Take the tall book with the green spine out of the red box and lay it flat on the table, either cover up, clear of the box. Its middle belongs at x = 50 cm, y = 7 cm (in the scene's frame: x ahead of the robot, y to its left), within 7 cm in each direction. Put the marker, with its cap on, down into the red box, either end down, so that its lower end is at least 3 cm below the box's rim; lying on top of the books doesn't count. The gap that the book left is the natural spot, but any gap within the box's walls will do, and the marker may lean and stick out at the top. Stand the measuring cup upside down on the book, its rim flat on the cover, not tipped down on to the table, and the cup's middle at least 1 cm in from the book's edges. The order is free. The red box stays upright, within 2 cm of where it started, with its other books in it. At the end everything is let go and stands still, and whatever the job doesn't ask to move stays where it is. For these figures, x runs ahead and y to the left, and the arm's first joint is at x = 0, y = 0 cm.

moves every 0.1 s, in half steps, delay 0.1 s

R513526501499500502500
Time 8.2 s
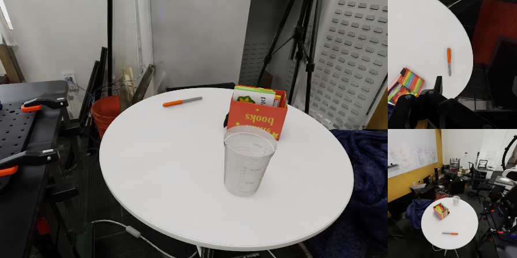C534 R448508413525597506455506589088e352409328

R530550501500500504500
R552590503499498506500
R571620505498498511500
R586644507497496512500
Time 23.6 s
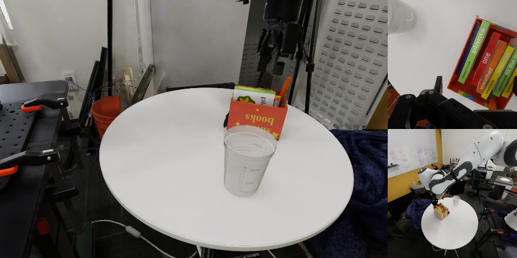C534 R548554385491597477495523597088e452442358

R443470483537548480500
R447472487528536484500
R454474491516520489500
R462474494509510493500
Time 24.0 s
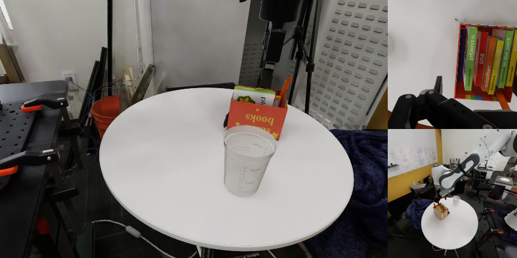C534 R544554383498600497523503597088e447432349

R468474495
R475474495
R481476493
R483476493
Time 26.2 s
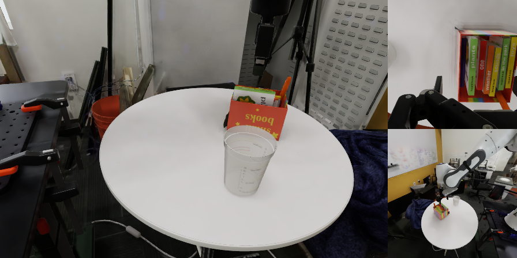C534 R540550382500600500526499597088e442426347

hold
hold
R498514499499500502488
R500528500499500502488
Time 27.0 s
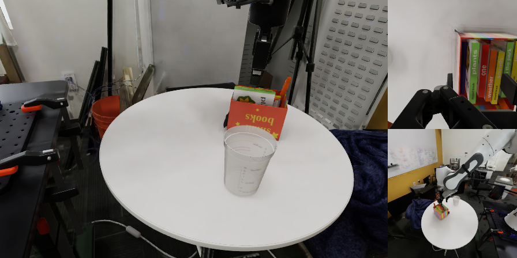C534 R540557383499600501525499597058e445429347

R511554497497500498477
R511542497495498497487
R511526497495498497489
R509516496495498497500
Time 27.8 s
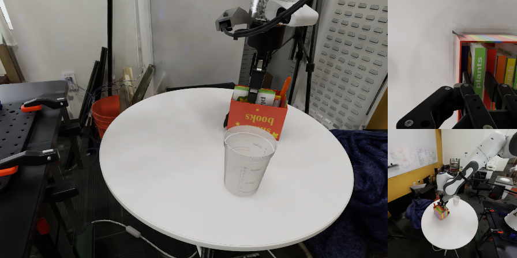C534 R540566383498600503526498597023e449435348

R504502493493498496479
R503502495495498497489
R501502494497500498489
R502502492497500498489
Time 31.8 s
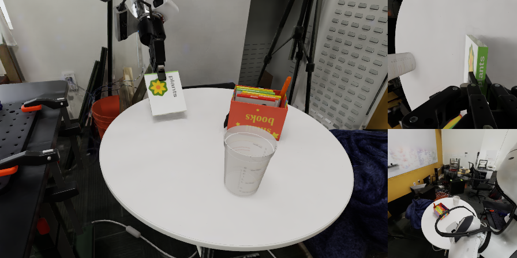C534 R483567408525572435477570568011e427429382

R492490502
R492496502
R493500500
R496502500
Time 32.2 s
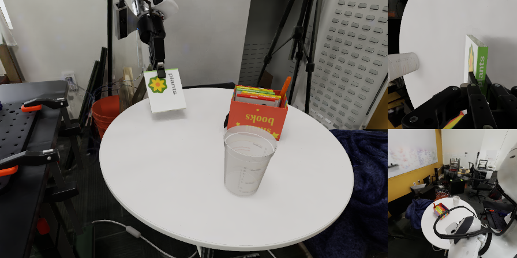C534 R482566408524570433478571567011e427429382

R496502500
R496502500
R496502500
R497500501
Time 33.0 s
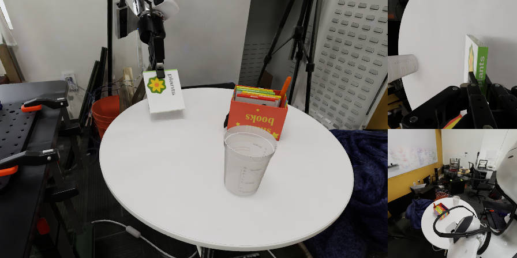C534 R482566408523571433476570567011e428430382

R500510500
R500520500
R500532500
R502542501
R504538505
R508530507
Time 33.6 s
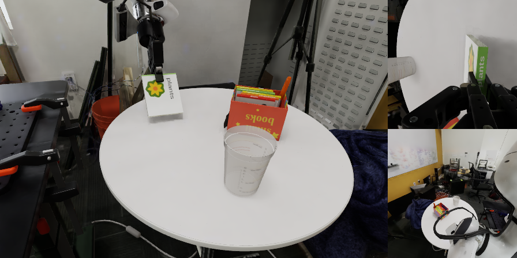C534 R481569407522571433475571566011e429431383

R508524510503500495514
R510518511504500493510
R507524516504498493525
R503530523504498493516
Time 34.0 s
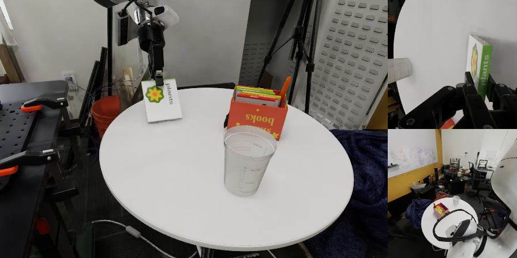C534 R480572407520570432475571566020e430434384

R501542526504498493522
R499552530502500492512
R500554528503500490515
R504556525503500490507
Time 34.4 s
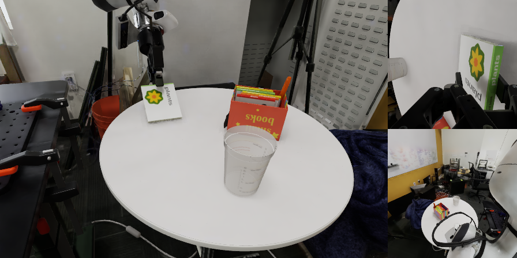C534 R479576410520570432474571566045e431437386

R507550520503500490508
R510546518505500491500
R514538515505498491500
R516532512503498490500
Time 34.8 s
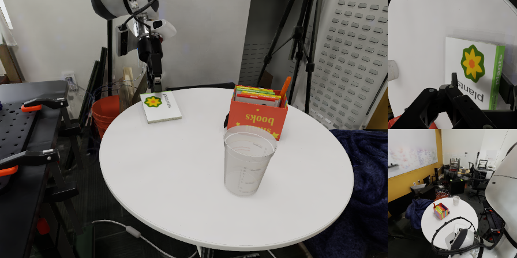C534 R478582412519571432474571566053e433442389

R516524509503498490500
R516516509503498490500
R515512506504498489500
R515508506504498489500
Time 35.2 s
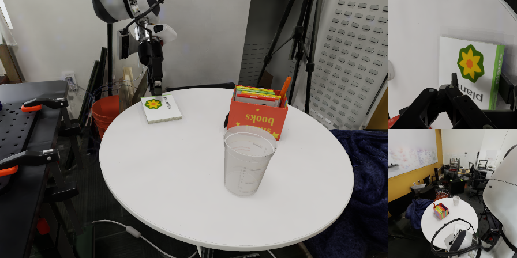C534 R478585413519571432474571566053e433444390

R513508505504498489500
R513508505503496490500
R512506503502496492500
R507504500501498494500
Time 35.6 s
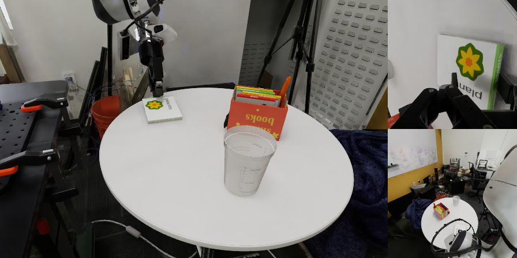C534 R479585414521571433476570567053e433444391

R504504498
hold
R499502497
R498502496
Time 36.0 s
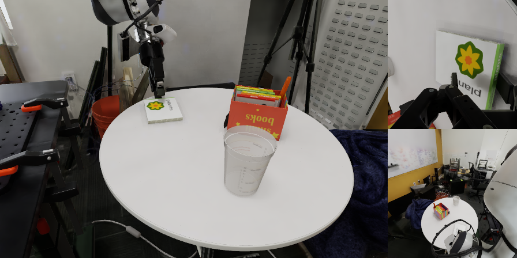C534 R480585414523571433477571567053e432444391

R498502496
R495500504
R493498512
R490490522498496503500
R486480531495494504500
R490456524485484514500
R497434512473476521500
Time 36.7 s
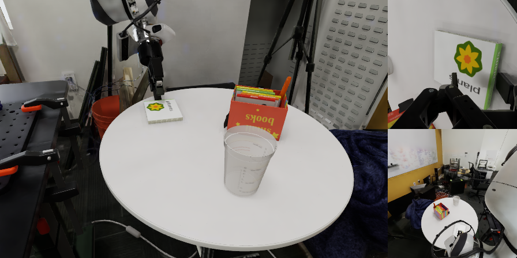C534 R479585415524571433476571567053e432444392

R515418471456462535507
R532412438447452543507
R548414403437442551510
R557418380432438555505
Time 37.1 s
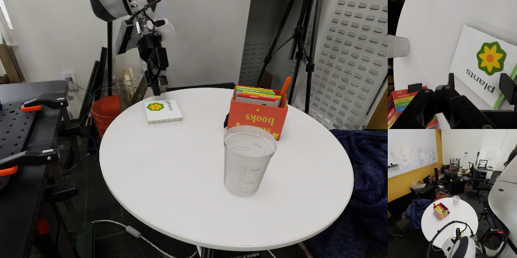C534 R482577412529560426454577544061e430443393

R558428362430438556509
R558434355429438558506
R557452352431438557510
R557468352432440555505
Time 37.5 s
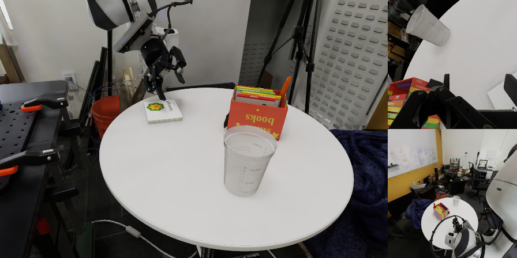C534 R491571395540544420430572505071e431442391

R559486353433442554509
R559500356435442555505
R558510362441444553511
R558516367442448552507
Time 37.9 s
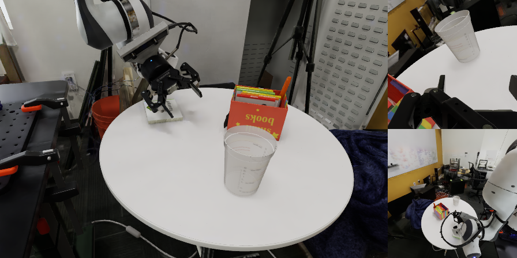C534 R503570370559527424422542454082e434441387

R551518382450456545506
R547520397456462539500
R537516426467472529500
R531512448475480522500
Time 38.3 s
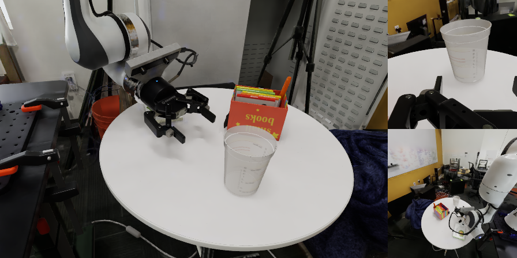C534 R511573351571523433430512430088e438442383

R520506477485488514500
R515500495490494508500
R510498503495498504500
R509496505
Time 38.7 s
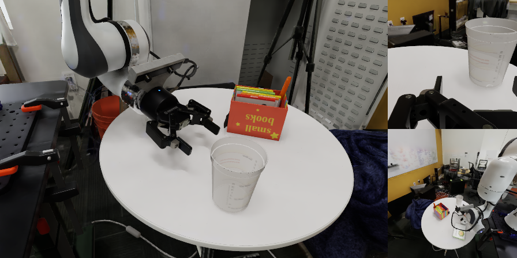C534 R513575345574523437434502424088e440443382

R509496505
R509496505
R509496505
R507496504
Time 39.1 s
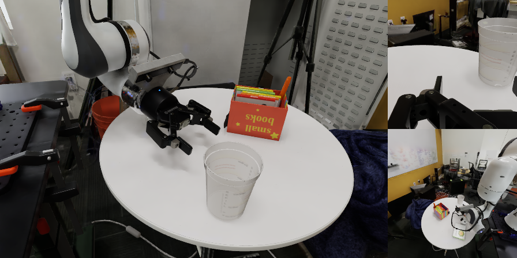C534 R513575345574523437435501424088e440443382

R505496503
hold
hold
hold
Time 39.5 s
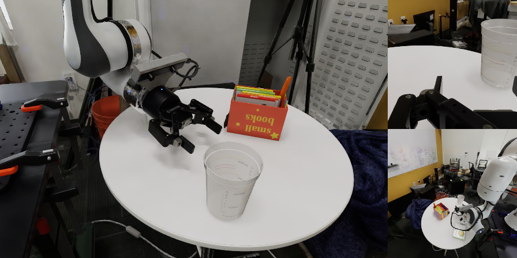C534 R514575346574523437435500424088e440443382

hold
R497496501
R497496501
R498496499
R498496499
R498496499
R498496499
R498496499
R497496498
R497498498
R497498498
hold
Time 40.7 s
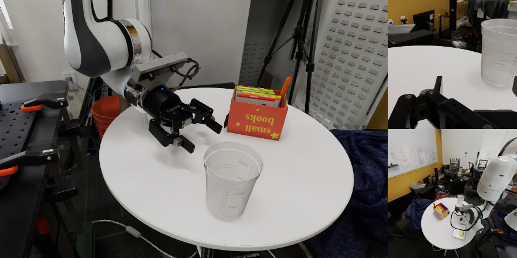C534 R514574346574523436435500424088e440443381

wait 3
R493500489500502500500
R485500477500506500500
R474500461500508500500
R464500446500512500500
R468504437501514498500
R475506432502514497500
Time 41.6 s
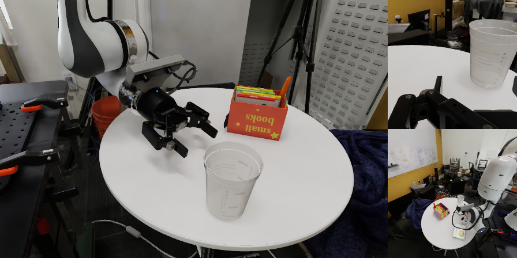C534 R510575341572523434433498426088e441442380

R498510432503512495500
R518516430503508495500
R539524430505506496500
R555534435505502496500
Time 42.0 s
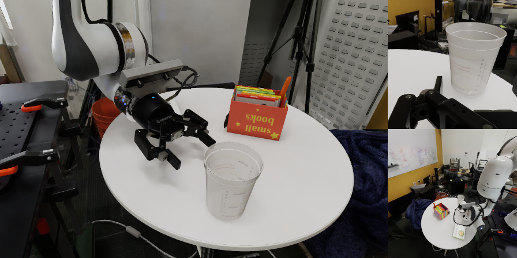C534 R509574332568522430428497430088e443442378

R563540440506500497500
R567544442505498499500
R562542451505498499500
R556538456505496499500
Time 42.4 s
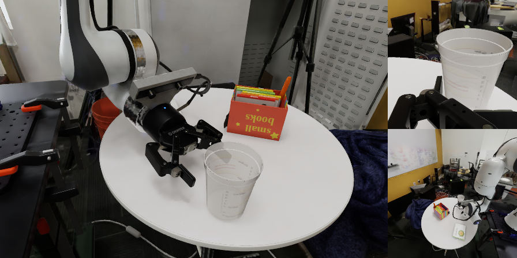C534 R516575322567521428427498432088e446444374

R546534469507496500500
R539530477507496500500
R529528487507496500500
R522526494505496499500
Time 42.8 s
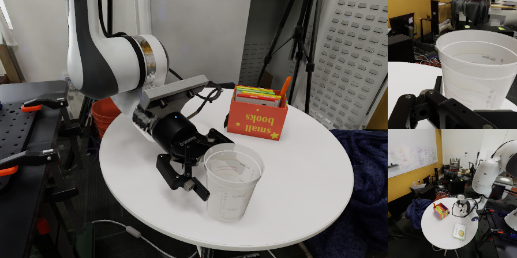C534 R521576317567521428427498432088e449446372

R518526497505496499460
R515526497505496499460
R515526497505496499460
R514526499505496499460
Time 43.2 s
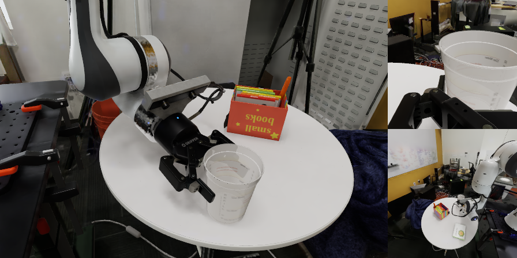C534 R521576317567521429427498431081e449447371

R512526500504496500460
R506526501506498501460
R503526502506498501490
R502526504506498501490
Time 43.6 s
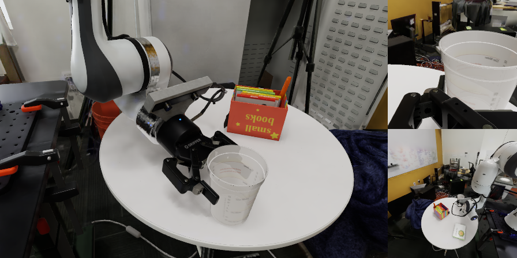C534 R523576316567520429428499431081e449447371

R502526504506498501490
R502526504506498501490
R500512507506498501490
R498496511507498500490
R492474525518498490490
R483452541527500479490
R468434570543500458490
R456420590557502443490
R444414606567502430490
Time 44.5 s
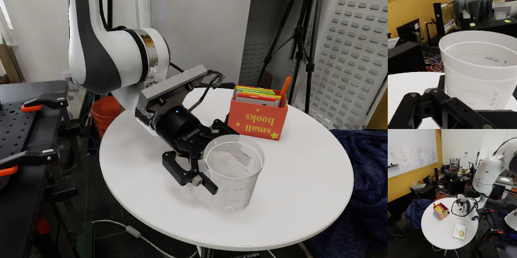C534 R522573322570522432428518433081e446443372

R437408611569504422490
R431412613571508419490
R428418613573510415490
R427428615571510414490
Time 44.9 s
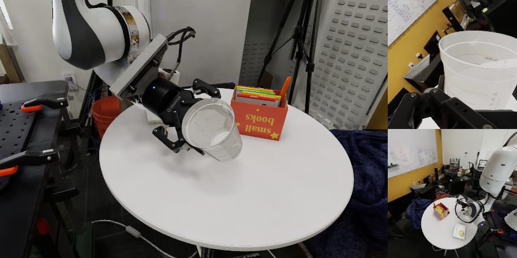C534 R516564339576518438444565450081e439435376

R426436617571510412490
R428444618569510411490
R428448618569510411490
R434460619568510412490
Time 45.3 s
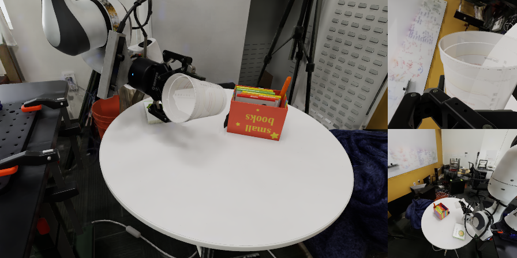C534 R506556359580508440479596484081e432434383

R436470620566510411490
R436482620565512410490
R436492620564514408490
R434500624562514407490
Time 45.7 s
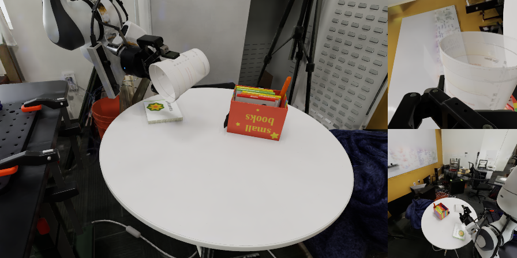C534 R497550378578496438522595521081e426439392

R434504624561514408490
R435510617558514409490
R436514609557516411490
R447528582552516419490
